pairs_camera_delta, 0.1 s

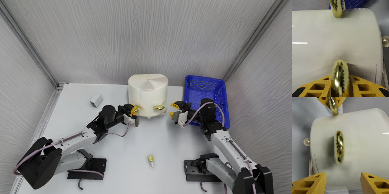R 137 65 812, -84 -23 49, 6 -94 -34, 40. L -60 67 843, 74 -34 58, 2 88 48, 16. Camera 930, 3 -51 -86

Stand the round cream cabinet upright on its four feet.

R: position x=-8 y=+7 z=+9 rotation rx=-2.0 ry=-0.4 rz=-0.3 grip=+5 | L: position x=+4 y=-1 z=-9 rotation rx=+0.4 ry=+1.3 rz=+1.5 grip=-16
